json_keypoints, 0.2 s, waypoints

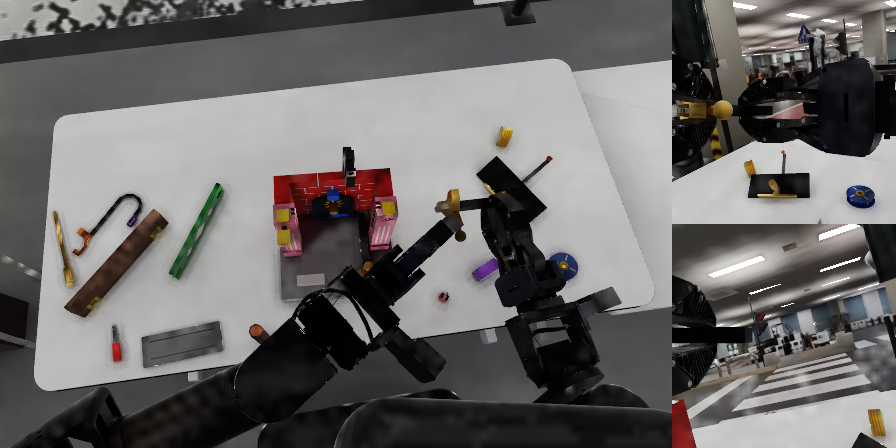R 382 -242 243, 100 7 -2, -4 26 -97, 14. L 354 -153 267, 53 -82 -24, -2 27 -96, 14. Camera 141 58 925, 35 -7 -93, -19 -98 0
{"right": {"points": [262.5, -249.9, 245.6, 382.9, -246.3, 259.3, 381.6, -237.6, 226.5]}, "left": {"points": [291.1, -55.2, 295.7, 354.1, -148.6, 250.9, 354.7, -157.7, 283.9]}}

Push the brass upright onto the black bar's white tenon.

{"right": {"points": [262.6, -249.0, 245.9, 382.7, -243.8, 252.9, 382.0, -238.6, 233.6]}, "left": {"points": [292.0, -55.7, 296.1, 354.1, -147.3, 243.3, 355.0, -160.8, 292.0]}}
